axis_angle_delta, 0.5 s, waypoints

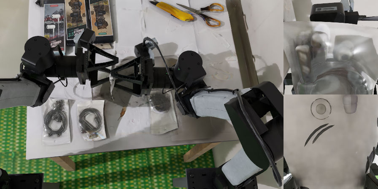R 262 -4 181, 0 100 -1, -2 -1 -100, 69. L 294 6 173, -2 -100 -2, -1 -2 100, 96. Camera 2 -5 849, 31 -9 -95, -3 -100 8

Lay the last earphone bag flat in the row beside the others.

right position: 0.0 0.0 0.0; rotation: 0.18 0.98 -0.01 0.1; gripper: 6.4
left position: 0.8 -0.2 0.5; rotation: -0.34 -0.63 0.70 1.6; gripper: 8.5
